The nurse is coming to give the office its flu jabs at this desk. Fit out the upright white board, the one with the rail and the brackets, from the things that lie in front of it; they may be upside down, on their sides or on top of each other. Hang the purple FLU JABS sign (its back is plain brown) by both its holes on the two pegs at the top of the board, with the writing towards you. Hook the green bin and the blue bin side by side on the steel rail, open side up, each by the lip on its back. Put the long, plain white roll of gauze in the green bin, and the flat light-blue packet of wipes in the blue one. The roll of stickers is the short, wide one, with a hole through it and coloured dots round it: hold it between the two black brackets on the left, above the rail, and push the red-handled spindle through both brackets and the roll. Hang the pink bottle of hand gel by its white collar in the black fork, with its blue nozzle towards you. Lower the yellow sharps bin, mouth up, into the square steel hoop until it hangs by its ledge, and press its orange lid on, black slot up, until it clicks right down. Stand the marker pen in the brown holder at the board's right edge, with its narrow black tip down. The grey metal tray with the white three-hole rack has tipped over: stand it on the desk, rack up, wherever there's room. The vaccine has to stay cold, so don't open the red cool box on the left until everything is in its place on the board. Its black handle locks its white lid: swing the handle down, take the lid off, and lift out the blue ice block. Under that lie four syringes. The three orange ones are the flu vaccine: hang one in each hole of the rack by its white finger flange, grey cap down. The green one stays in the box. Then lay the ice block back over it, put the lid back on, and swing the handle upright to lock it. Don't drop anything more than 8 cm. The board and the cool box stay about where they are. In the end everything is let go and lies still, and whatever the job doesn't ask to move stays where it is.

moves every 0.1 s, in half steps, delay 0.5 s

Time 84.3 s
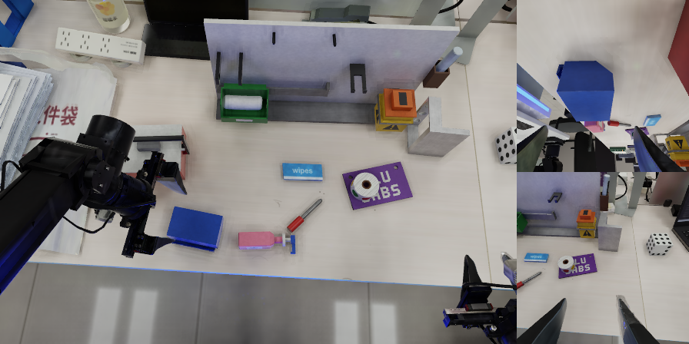C572 R578640266496550587600500504050 L467673286549587492519498598080

hold
hold
L504508498
L510518497
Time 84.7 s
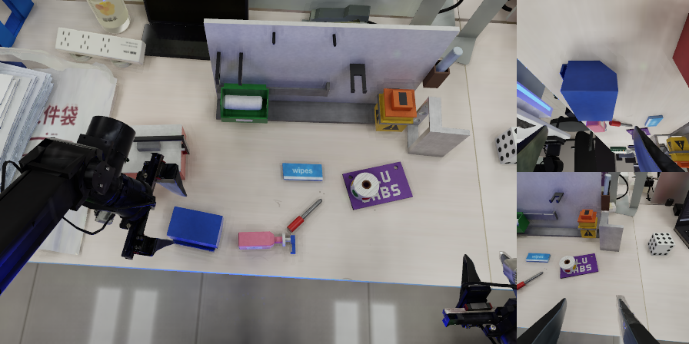C572 R578641266495550587600501505050 L467673286550586491518500598080

L518532499
L524542501
L526544500
L526542502
L518530505
L510520507
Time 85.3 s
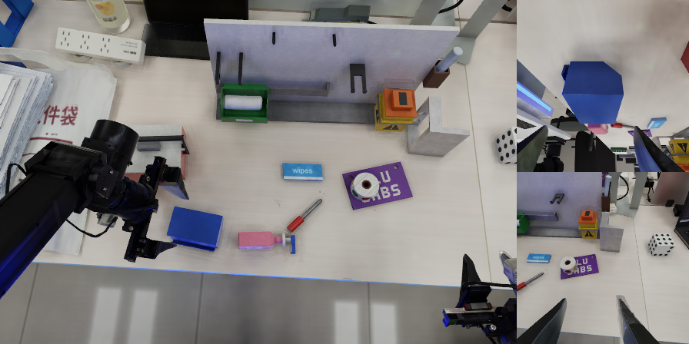C572 R577640266495550587600501505050 L469676284550586490519501598080

L504510508
L500506506
L498502504
L498502504
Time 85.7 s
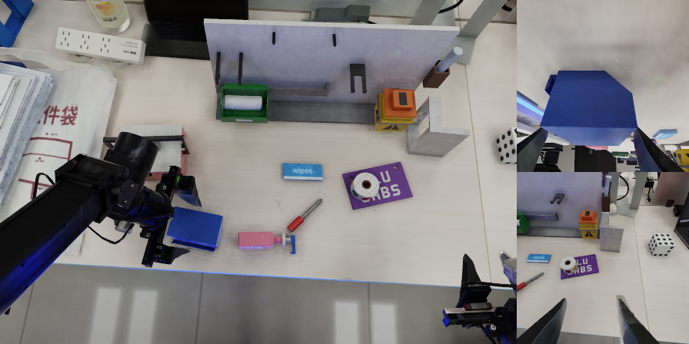C572 R577640266495550587600501505050 L474684283550586489519501598080

L498502504
hold
hold
hold
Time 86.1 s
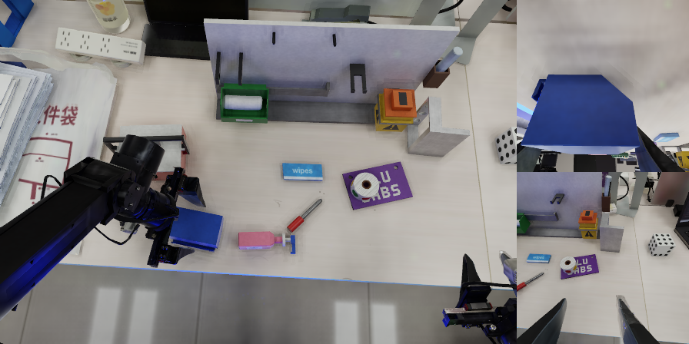C572 R577640266495550587600501505050 L474685284550586490519500598080

hold
L500500500500500500462
L500500500500500500462
L500500500500500500475
L500500500500500500490
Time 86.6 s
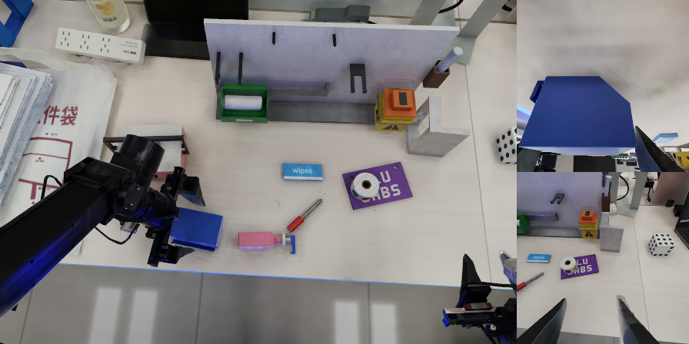C572 R577640266495550587600501505050 L474685284550586491519500598080

L500500500500500500490
L500500500500500500490
hold
hold
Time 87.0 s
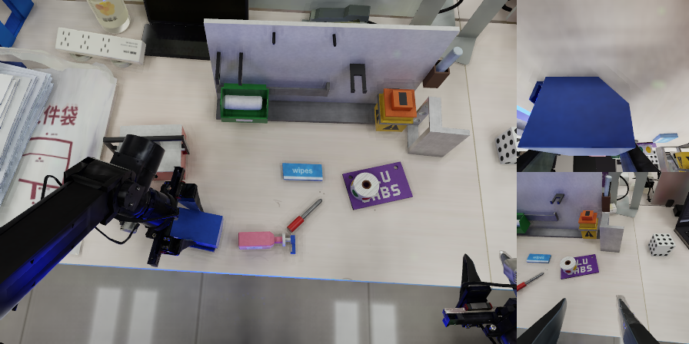C572 R577640266495550587600501505050 L474685284550586491519500598054

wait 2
R490498507498490492471 L500490500
R479494513493478482471 L500480500
R457486525490456467482 L502456502506504496490
R444484531489440457500 L506436504514506491490
R434482536491426450500 L517418511531516478490
R428480536493418446500 L525412517542524469490
R424478539497414448500 L536414526560534460490
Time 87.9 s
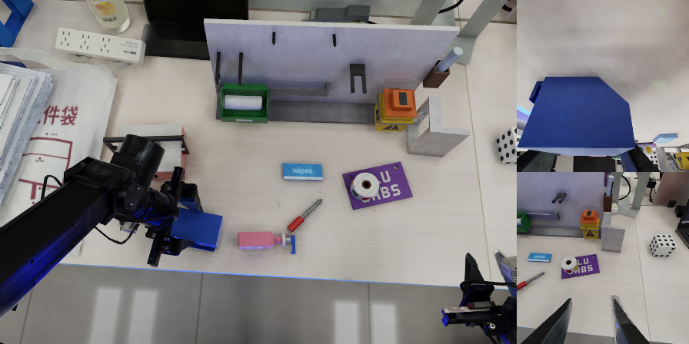C572 R576639267492551586599497511024 L474685284549587490519500598054

R422478537499412450500 L542420532572538458490
R422478535503408454500 L548428535580542457490
R422478533508406457500 L550430539586542459490
R420482533510404463500 L550434539588542463490
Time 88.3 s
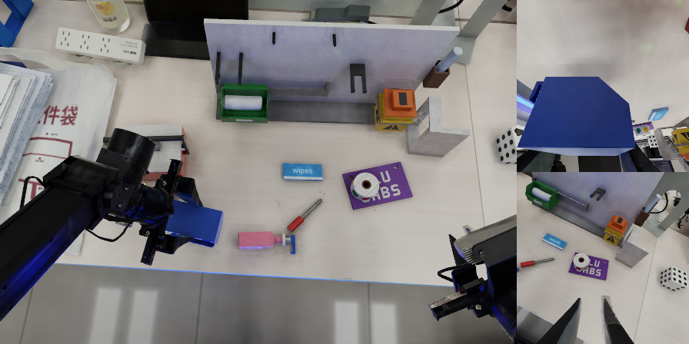C572 R565635275475561575582472550021 L476672286557582500525483595054

R418484531512404467500 L548432541592542465490
R416490529514406473500 L548434539594540466490
R415494527517408477500 L548438535596540468490
R419506523517416483500 L548438533597538472490
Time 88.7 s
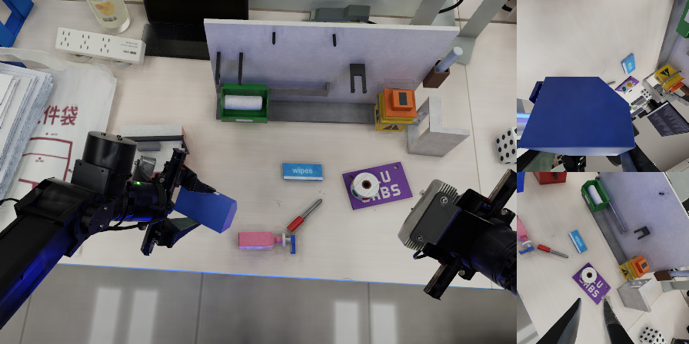C572 R552630284457570557533454582021 L483662291577562516535438571054

R423514519515426489500 L548436529599536474490
R432526510510444493500 L544438527601534474490
R440532506506460498500 L542436526603532476490
R454532501502476500500 L535440520591528481490
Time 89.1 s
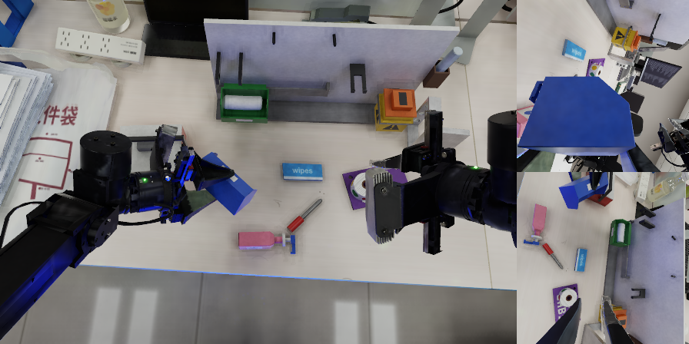C572 R537627293444575535475444579021 L492653299591535522531407521054

R464526500502486502500 L529446512581522483490
R478516497500494504500 L518462505555516489490
R486512495 L510474501538510492490
R494508494 L504480500522504495490
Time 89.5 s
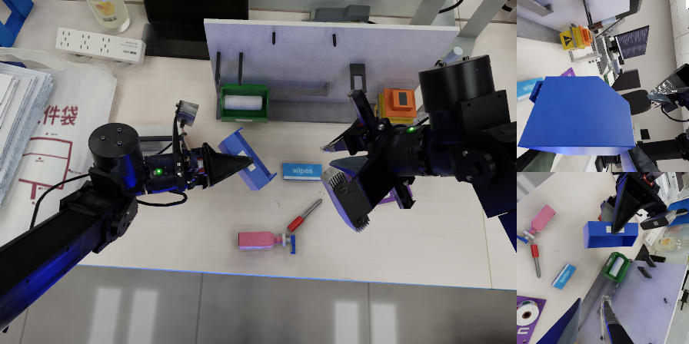C572 R524632298439576519446441560021 L500646305598510515515408463054

R496504492 L502484500514502497490
R499504490 L500486500510502497490
R499504490 L500486500508502498490
R499504490 L502488498508502498490
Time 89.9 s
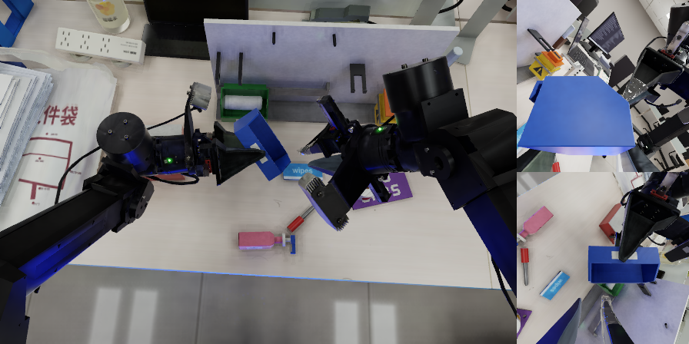C572 R519635300437576518443439556021 L504640307600500507504425434054

R499504490 L502488500508500498490
R499502490 L500490500506500498490
R500500492 L500494500
R500498496 L500496500
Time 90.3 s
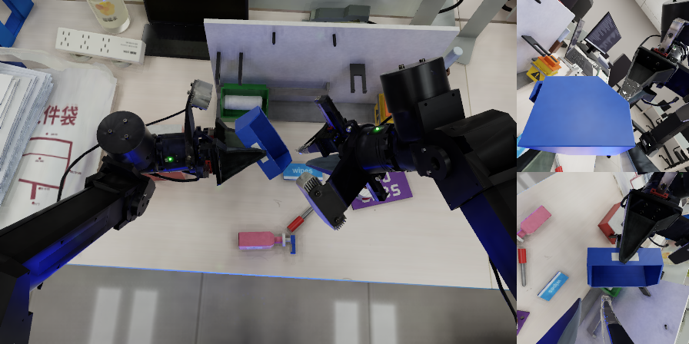C572 R519636300437575518443439556021 L504640307600499506503427432054

hold
hold
hold
hold
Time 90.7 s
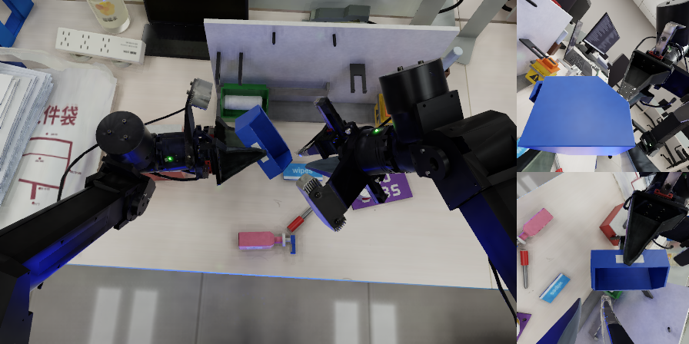C572 R519636299437576516443440557021 L504639307600498506502429430054

R494504502
R488510503
R478520507
R473532510
R471538512
R473538514500500498500
R483528513
